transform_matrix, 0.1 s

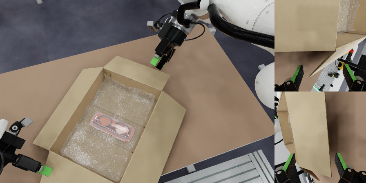R 594 -214 86, -48 71 -52, 29 -43 -85, 84. L 331 237 69, -43 -60 -68, -39 -55 74, 85. Camera 149 -4 763, 47 -14 -87, -29 -96 0
right matrix: 0.829 0.287 -0.480 0.594 0.560 -0.433 0.706 -0.214 -0.006 -0.854 -0.520 0.086; gripper: 0.084
left matrix: 0.813 -0.393 -0.430 0.331 -0.583 -0.551 -0.598 0.237 -0.002 0.736 -0.677 0.069; gripper: 0.085

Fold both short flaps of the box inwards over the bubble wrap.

right matrix: 0.829 0.291 -0.478 0.594 0.559 -0.430 0.709 -0.212 0.001 -0.855 -0.519 0.089; gripper: 0.085
left matrix: 0.813 -0.393 -0.429 0.331 -0.582 -0.549 -0.599 0.237 0.000 0.737 -0.676 0.069
